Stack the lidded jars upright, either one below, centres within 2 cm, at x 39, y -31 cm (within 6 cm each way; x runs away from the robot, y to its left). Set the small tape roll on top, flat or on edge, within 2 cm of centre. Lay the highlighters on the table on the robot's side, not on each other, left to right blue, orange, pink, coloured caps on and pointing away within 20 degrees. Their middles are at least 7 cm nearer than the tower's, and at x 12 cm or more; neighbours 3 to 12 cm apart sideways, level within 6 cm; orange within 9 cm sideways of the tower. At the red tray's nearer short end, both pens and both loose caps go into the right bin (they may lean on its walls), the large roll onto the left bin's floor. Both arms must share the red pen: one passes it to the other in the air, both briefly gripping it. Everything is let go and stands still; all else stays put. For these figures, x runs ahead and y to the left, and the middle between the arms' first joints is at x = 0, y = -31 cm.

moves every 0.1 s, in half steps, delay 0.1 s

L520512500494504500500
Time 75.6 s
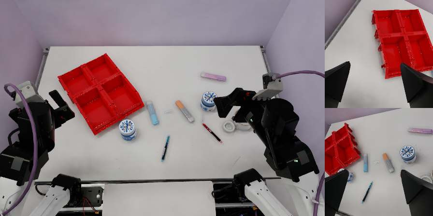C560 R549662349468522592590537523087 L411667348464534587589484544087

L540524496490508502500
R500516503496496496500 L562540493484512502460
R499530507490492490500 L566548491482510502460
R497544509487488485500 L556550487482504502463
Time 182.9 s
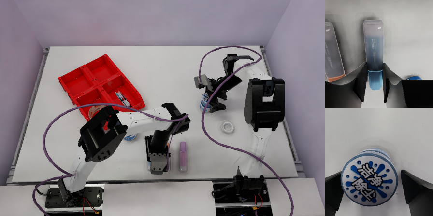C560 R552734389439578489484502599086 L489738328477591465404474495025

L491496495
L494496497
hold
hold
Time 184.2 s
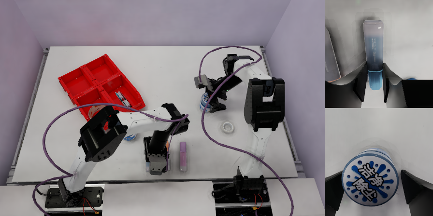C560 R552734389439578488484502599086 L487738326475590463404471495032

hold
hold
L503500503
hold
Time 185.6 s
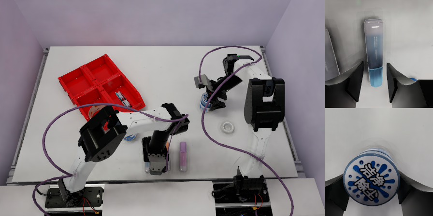C560 R552734389439578488484502599066 L488737327476590463404472495039

L490412504498488496500
L475412506497474494500
R500482506 L461422509496460490540
R499460510 L452430518494450489540
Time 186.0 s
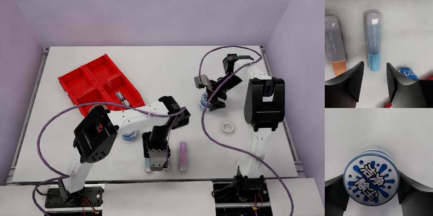C560 R552734389439578488484502599066 L489727328481591464403477491045

R473446513500502500490 L451446520491448489535
R448438511499506501490 L452458515490450490509
R439448497494506503490 L463472509490460493505
R426462490490510502490 L469478509490462493500
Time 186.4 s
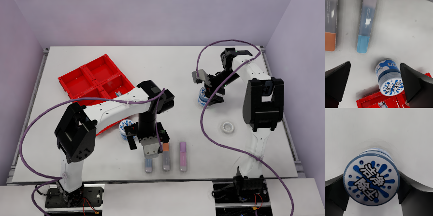C560 R548729393440579491484499599066 L483718333498592462406485469086

R424464496493514502490 L471478511491462492500
R421464505496516502490 L471480513493462490500
R414466515500516503490 L469478518494460489500
R411468520503516503490 L474478522495460487500
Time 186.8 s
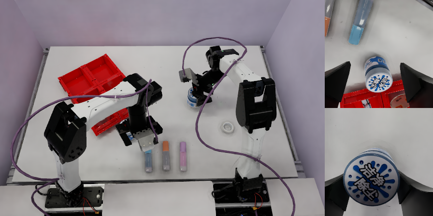C560 R537727391440579488486503599066 L478716336506591460411487455086

R414472523503518503490 L477482525495462485500
R413480525503518503490 L477486527495462485500
R411488526500518503490 L477488527495462485500
R413496527500518503490 L478488529497462483500
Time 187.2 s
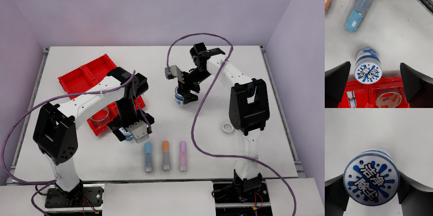C560 R521723391440579492490503599066 L472712340520590462421491439086

R410502527500518503490 L479490530497462483500
R410502527500518503490 L480490533498462482500
R412500529503518503490 L481492532497462483500
R412504529503518503490 L478494534498460482500
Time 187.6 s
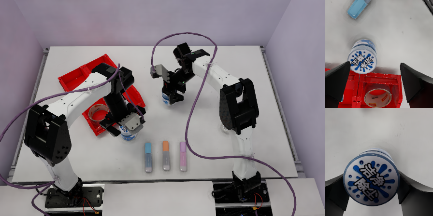C560 R509725392440580493495505600066 L468711344530589465431494428086

R420510529503518503490 L478496537498460482500
R433512527504516504490 L482496536500462483500
R457518525504512504490 L484500537500464483500
R479518522506510506490 L488504536500466483500
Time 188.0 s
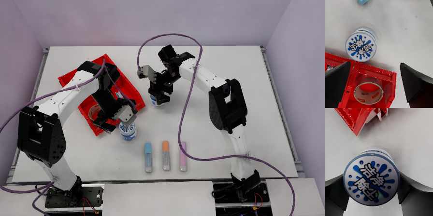C560 R496728392441580495500506600066 L462710349542586472447498415086

R491516521507508504490 L488506536498466482500
R496516518507506504490 L492506531500472483500
R499518513503506503490 L499506527501476484500
R497514511 L505508524501480487500
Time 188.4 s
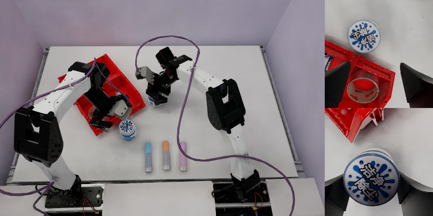C560 R494731393440580498503504600066 L459712353549584477460499409086

R497510511 L508508521501480487500
R499514510 L506510522501478487500
R500516508 L505512524501478487500
R502516507 L505508524503480489500
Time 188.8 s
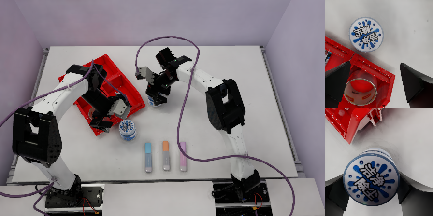C560 R494732394440580499504504600066 L458714354553583481466500406086

R500514508 L508502524503486489500
R502514507 L509498520504490490500
R502512507 L509494517503492491500
R502512507 L507494513503494491500
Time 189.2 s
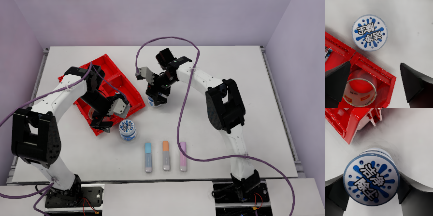C560 R494732394440580499504504600066 L458715355555582484471501404086

R502510507 L507494513501494493500
R502510507 L506496511501496493500
R502510507 L504496507
R502506507 L503498506
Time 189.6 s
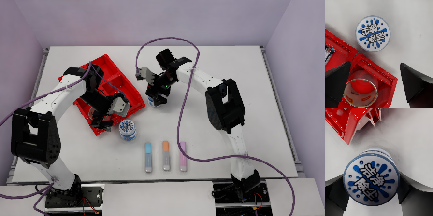C560 R494733394439579500504503600066 L459715357558580486473502404086

R502504504 L502498504
R503500503
hold
hold
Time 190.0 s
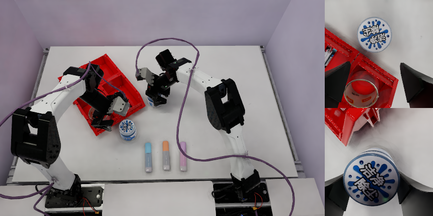C560 R493734395439579500504503600066 L459715357559580486473503404086

hold
hold
R501498499500498500522
R501498499500498500522
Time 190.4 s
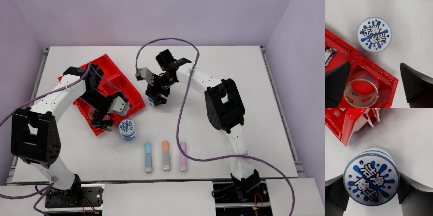C560 R493734395439579500504503600066 L459715357559580486473503404086

R501498499500498500520
hold
hold
L500504497
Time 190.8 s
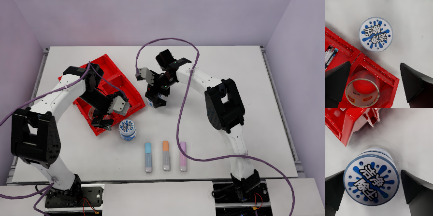C560 R493734395439579500504503600086 L459714357559580486473503404086

L500504497
R497478500 L499504499
R497458503 L500504497
R497428503
R497402506
R500404500
R504402493
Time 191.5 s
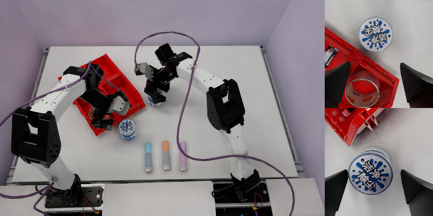C560 R492726396439579501504502600086 L459714357559580486473503404086

R507400487
R507398487
R531434480497500500500
R556478468494502497500
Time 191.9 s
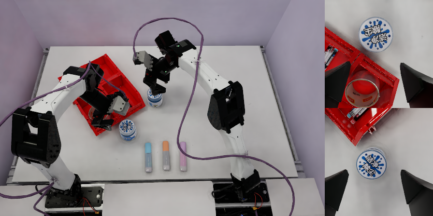C560 R492712397438578502504500600086 L459714357559580486473503404086

R584514456491504497488
R591502463500506503488
R582476478512504511492
R570462487519502515500
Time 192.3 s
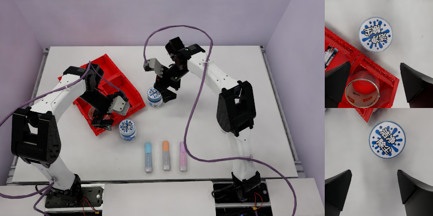C560 R505716388442581496508510599075 L459714357559580486473503404086

R566468486520502517500
R569480480516502515500
R546486489513500510500
R546486492513500510500
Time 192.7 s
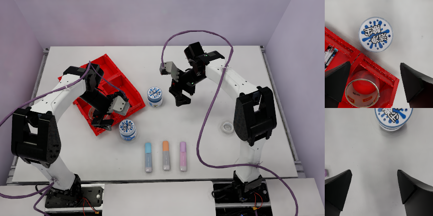C560 R518715383438578501512508599075 L459714357559580486473503404086

R551488490513498510500
R569496472510500510500
R552486483510500510500
R553484485513500510500
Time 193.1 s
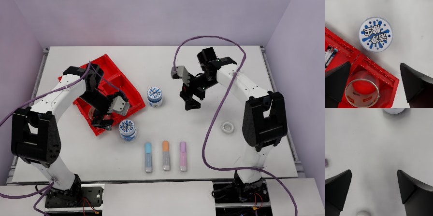C560 R528716380436577503514507599075 L459714357559580486473503404086

R552488483513498510500
R566500466509500508500
R553496476507500507500
R556494479509500508500
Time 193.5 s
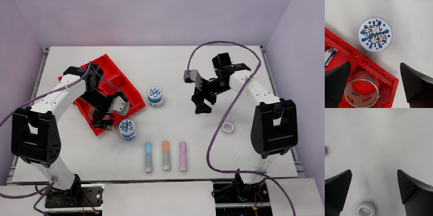C560 R538717376434575507516505599075 L459715357559580486473503404086

R555496475509498508500
R568506460506498508500
R552500469504498507500
R553500468504498507500 L508510497
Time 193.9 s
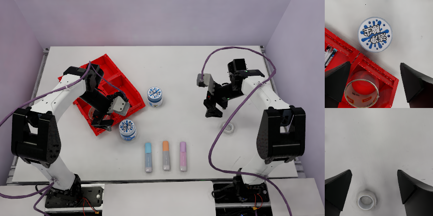C560 R546718374433573511519503598075 L459715357559580486473503404086

R553502465502496507500 L518522495
R567510453500498508500 L525532494
R553504462500500506500 L524520501
R550506459502498507500 L530530504
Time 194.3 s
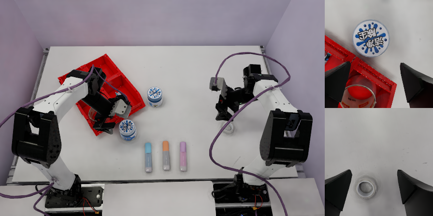C560 R559720371432572515522501597075 L461718355558580484473500404086

R550506456502496507500 L537542505504498498500
R561510451502498510500 L544560500
R547508459499498507500 L537544505
R536508460497496509500 L530534512
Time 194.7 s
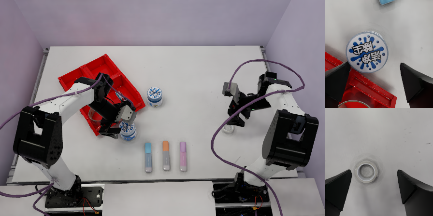C560 R570722367432571519526499597075 L465725353558580483472500404086

R525510463497494509500 L523526516504496498500
R529514461496496510500 L520526511
R530518463493498510500 L519526507
R516518466492496512500 L517522505
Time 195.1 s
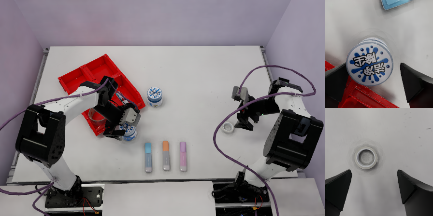C560 R577722364432570521526496597075 L468728353558580484473501404086

R506518467490496510500 L514518505
R501514470492496512500 L513514507
R499514472490498510500 L511514505
R499516472490500510500 L510514504
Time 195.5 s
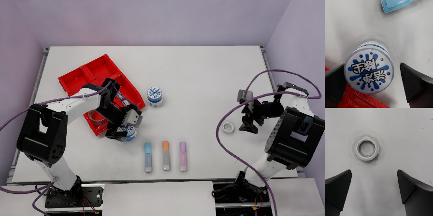C560 R581724362431569521525495597075 L469730353559580485474501404086

R499518472489500512500 L510516504
R497514475489500512500 L509514505
R494510478490500510500 L504510507
R487506479490498510500 L503508508503498500500
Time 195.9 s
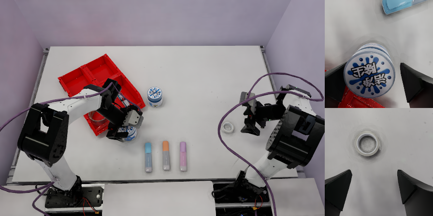C560 R583726361431569521526496597075 L470731353559579485474501403086

R485504481490498510500 L503506508
R485504481490500510500 L503506508
R485504481490500510500 L503504508
R487504482489500509500 L502502507
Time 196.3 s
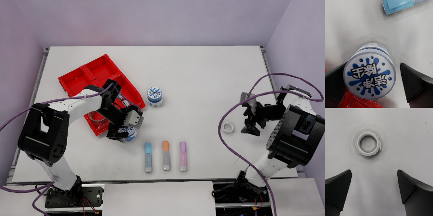C560 R582726361430568521525496597075 L470732353559579485474501403086

R491502486492500506500 L502504507
R494502492496500504500 L503502506
L502502504
hold
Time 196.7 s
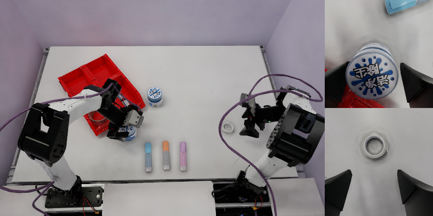C560 R581727358428567518525501597075 L470732354559580486475502403086

hold
hold
hold
hold
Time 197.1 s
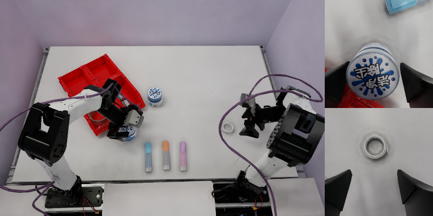C560 R581727358427566518525501597075 L470732354559580486475502403086

hold
hold
L500500500500502500460
L500500500500502500460
L500500500500502500460
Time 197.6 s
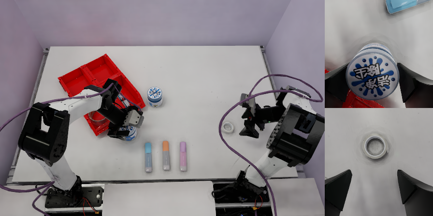C560 R581727358427566518525501597075 L470732354559580486475502403075

L500500500501502499460
L501498501501500499460
L501498501501500499460
L502476504
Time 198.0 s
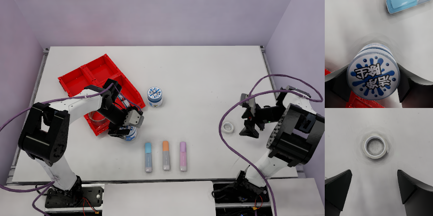C560 R581727358427566518525501597075 L470732354559580486475502403066

L504454507
L513428521501490499490
L523406536503478497490
L526406536501472496490
L532410542500466497490
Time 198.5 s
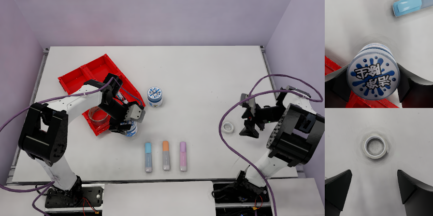C560 R581727358427566518525501597075 L471727357559580488477502403066

L538414550500462497490
L542416557500460497490
L548424565501458496490
L550438570497456497490
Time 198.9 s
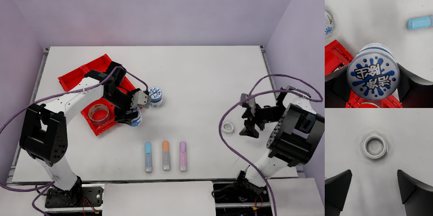C560 R581727358427566518525501597075 L477717364560580497492502400066

L544448567497456497490
L548446574500456497490
L551442579504454496490
L553440581506456494490
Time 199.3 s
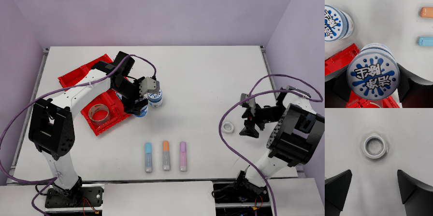C560 R581727358427566518525501597075 L484712374558581506512499401066

R489504503 L556446584506456494490
R479510508501498499500 L557450588507454493490
R472514509 L553454587508456494490
R462520514 L550466584508456494490
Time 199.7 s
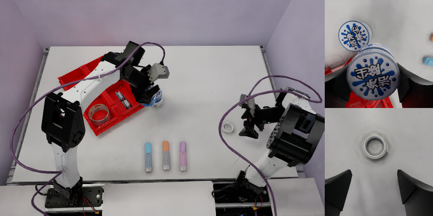C560 R581728358428566518525501597075 L490708384556582515528499404066

R457524517 L547476578508458494490
R458524518 L543480574510460493490
R469516520 L535478561511468491490
R476510522506504500500 L525480549514476491490
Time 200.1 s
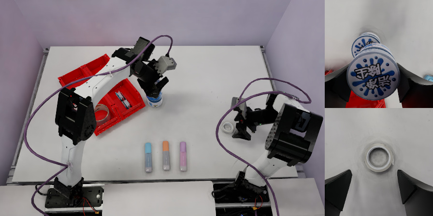C560 R574733358427567515523502597075 L497711394549584523546498411066

R481506520506504500500 L518476539517484488490
R481506517 L516476535518488490490
R479504516 L516484529518490490490
R483500515 L512482525515492490490
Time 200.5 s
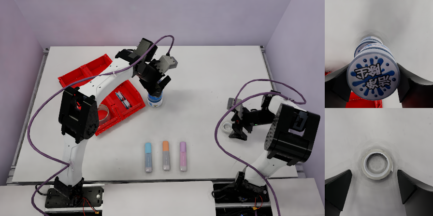C560 R572736360428567517524501597075 L498714396548584527552498414066

R483502512 L512484522514494491490
R482502510 L507488515511494494490
R480504509 L505494513510494496490
R485502507499502501500 L503494508507494496490
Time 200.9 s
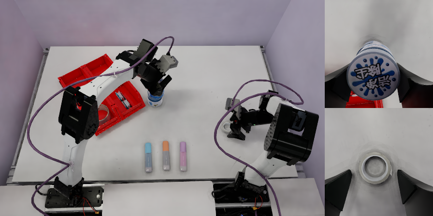C560 R571737360428568518524500597075 L499714398549582530553500415066

R492502506 L502494507507496496490
R494500506 L500492506506496497490
R493500504 L500492506506496497490
R493500504 L500492506504496498490
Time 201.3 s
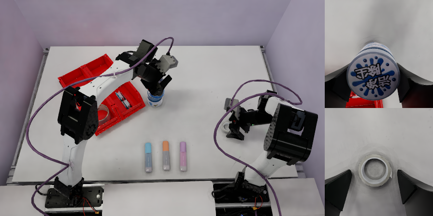C560 R571738361429568518524500597075 L499714399550581531553500415066

R493500502 L500492506504496498490
R493500502 L500492506504496498490
R493500502 L499492504
R493500502 L499492504
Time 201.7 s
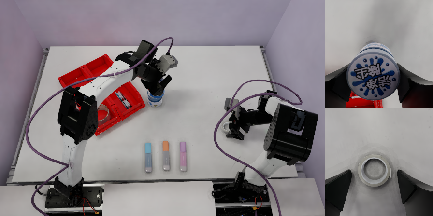C560 R571738361429568518525500597075 L499714399550580532554500416066

R493498502 L499494504
R494498500 L499492504
L500492503
L500492503
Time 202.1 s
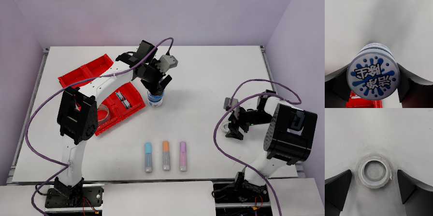C560 R570738361428567518525501597075 L499714399550580533554501416066

L500494503
L500494503
R500500500500500500460 L500494503
R500500500500500500460 L500494503
R500500500500500500460 L500494503
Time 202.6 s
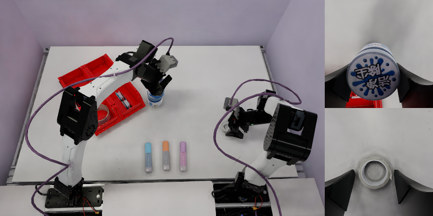C560 R570738361428567518525501597057 L499714399550580533554501416066

R500500500500500500460 L499494501
R500500500500500500460 L500494503
R500500500500500500460 L501494501
L501494501501500499521
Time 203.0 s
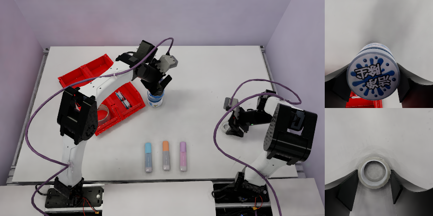C560 R570738361428567518525501597050 L499714399549580533555501416066

L501494501501500499521
L501494501501500499520
L503494500
L501494499
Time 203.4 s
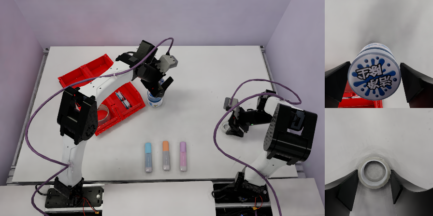C560 R570738361428567518525501597050 L499714399549580533555501416085

L501494499
L500496500
R503478506 L503478500
R504458510 L501462501
